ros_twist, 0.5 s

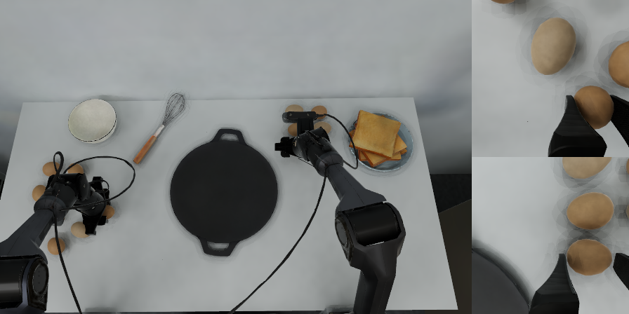R 465 -219 28, 34 -2 -94, -2 -100 1, 59. L 290 310 34, -1 0 -100, 100 -1 -1, 41. Camera 67 -48 985, 36 1 -93, -2 -100 -1

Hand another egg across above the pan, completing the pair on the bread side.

right_twist: {linear: {x: -0.088, y: 0.133, z: 0.148}, angular: {x: 0.80, y: 0.21, z: -0.71}}
right_gripper: {position: 0.058}
left_twist: {linear: {x: 0.031, y: -0.162, z: 0.098}, angular: {x: -0.47, y: -0.55, z: -0.91}}
left_gripper: {position: 0.036}
